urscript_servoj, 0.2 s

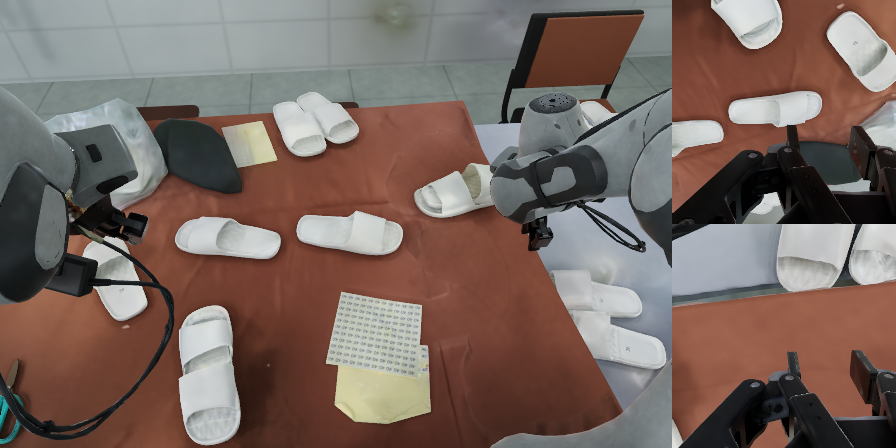R joints -40 24 23 -120 -34 140 -78, 557 -433 93, -1 -21 -98, -100 5 0, 42. L joints -4 -44 13 -156 10 136 21, 414 287 350, 41 1 -91, 29 95 14, 41. Camera -40 21 860, 66 -5 -75, -8 -100 0
servoj([-0.6976, 0.4144, 0.4091, -2.0889, -0.5949, 2.4512, -1.3607]) # right
rq_move(133) # right
servoj([-0.0779, -0.7745, 0.2342, -2.7309, 0.1692, 2.3809, 0.3651]) # left
rq_move(134) # left

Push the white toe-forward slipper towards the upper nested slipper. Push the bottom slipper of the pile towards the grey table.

servoj([-0.6601, 0.4259, 0.4274, -2.0779, -0.5775, 2.4387, -1.3046]) # right
rq_move(132) # right
servoj([-0.1190, -0.6556, 0.2749, -2.6884, 0.1878, 2.4344, 0.4575]) # left
rq_move(132) # left
